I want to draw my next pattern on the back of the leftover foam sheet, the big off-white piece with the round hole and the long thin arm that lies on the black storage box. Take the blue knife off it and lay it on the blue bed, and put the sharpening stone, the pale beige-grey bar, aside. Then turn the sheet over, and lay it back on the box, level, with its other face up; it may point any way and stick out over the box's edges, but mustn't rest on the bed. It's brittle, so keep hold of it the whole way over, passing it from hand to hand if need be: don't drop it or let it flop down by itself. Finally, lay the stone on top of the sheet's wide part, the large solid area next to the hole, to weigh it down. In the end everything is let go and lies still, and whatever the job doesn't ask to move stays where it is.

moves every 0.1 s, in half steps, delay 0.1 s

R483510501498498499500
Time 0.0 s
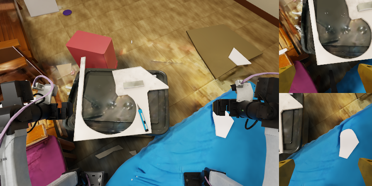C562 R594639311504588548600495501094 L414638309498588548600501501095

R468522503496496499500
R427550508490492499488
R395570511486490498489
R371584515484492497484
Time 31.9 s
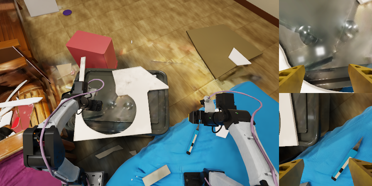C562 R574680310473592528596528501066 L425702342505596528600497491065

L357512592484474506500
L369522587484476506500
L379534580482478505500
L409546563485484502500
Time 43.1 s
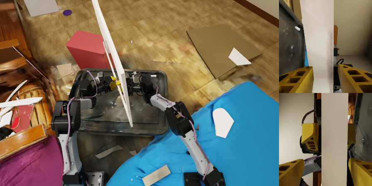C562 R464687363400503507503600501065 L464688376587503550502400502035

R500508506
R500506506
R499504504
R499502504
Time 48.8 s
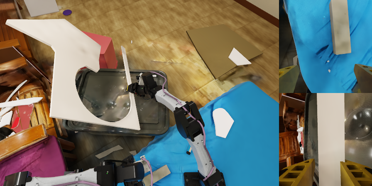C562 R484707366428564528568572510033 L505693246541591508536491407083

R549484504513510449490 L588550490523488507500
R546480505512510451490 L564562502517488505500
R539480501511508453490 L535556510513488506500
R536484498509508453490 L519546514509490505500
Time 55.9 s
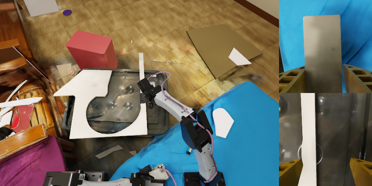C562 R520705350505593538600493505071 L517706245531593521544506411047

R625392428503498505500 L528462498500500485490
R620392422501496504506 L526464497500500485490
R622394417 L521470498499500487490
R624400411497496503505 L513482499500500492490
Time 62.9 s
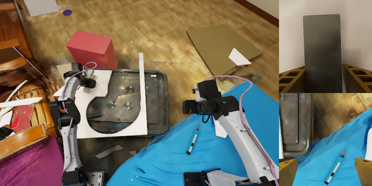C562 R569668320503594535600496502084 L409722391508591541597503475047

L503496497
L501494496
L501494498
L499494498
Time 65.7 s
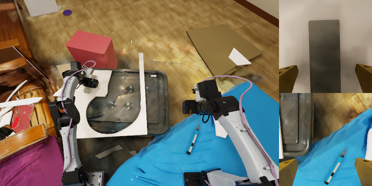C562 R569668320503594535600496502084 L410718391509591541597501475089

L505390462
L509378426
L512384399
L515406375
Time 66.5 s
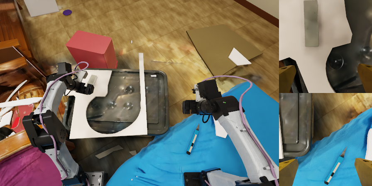C562 R569668320503594535600496502084 L414688360509592539597501475093

L509442396
L508466423
L507488440
L504508464492504498500
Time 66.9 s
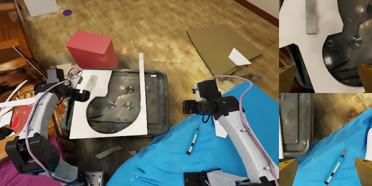C562 R569668320503594535600496502084 L415674345508589545597504476093

L505520476492504498500
L503522484492504498500
L502520486494504498500
L503516488
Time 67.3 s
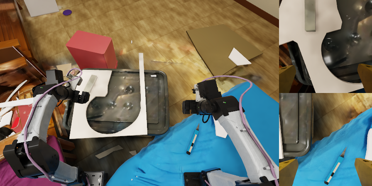C562 R569668320503594535600496502084 L415675343508590543597503476093

L503516490
L502512492
L501508496
L501504498
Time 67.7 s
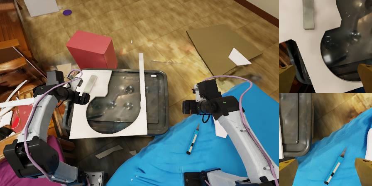C562 R569668320503594535600496502084 L415677342509591541597502474093

hold
hold
hold
hold
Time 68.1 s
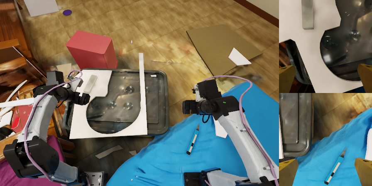C562 R569668320503594535600496502084 L415677342509591541597502474093

hold
hold
hold
hold
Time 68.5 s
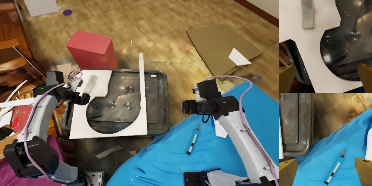C562 R569668320503594535600496502084 L415677342509591541597502474093

hold
hold
hold
hold
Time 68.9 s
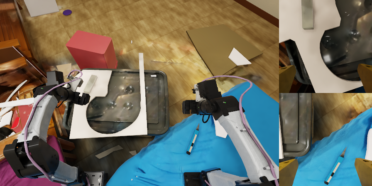C562 R569668320503594535600496502084 L415677342509591541597502474093

hold
hold
hold
hold
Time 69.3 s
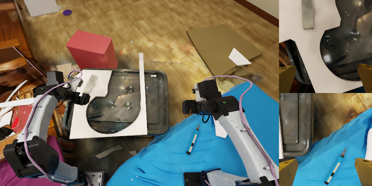C562 R569668320503594535600496502084 L415677342509591541597502474093

done
